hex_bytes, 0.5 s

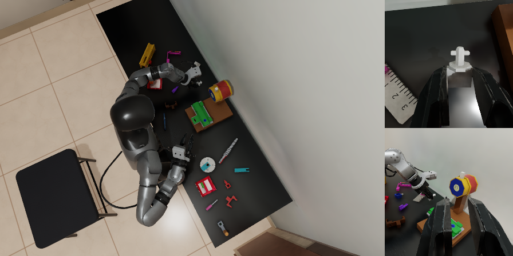R -15 1001 254, 30 -4 95, 93 -19 -30, 18. L 24 1201 592, 64 76 10, 28 -11 -95, 26. Camera 1257, 0 96 28, 100 0 0

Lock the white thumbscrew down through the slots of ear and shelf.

8C87B88C08238917D7C6C7F183875F74191681EFFF
